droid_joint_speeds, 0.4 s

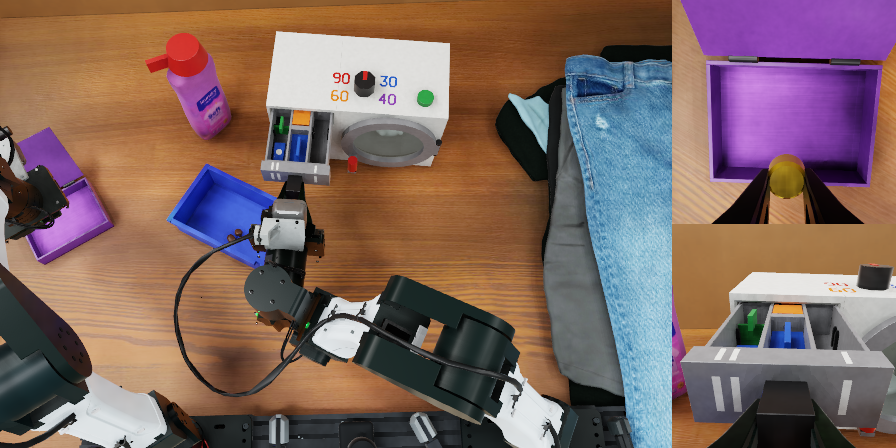R joints 64 126 56 66 70 3, 341 82 139, 99 -11 -1, -11 -99 1, 20. L joints 31 104 76 -46 -1 -1, 330 461 95, 22 16 -96, 55 -84 -1, 17. Camera 28 28 894, 33 -1 -95, -2 -100 0

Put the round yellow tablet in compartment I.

[0.00, 0.00, 0.00, 0.00, 0.00, 0.00, 1.00, -0.25, -0.17, -0.02, -0.15, -0.02, -0.08, 0.87]
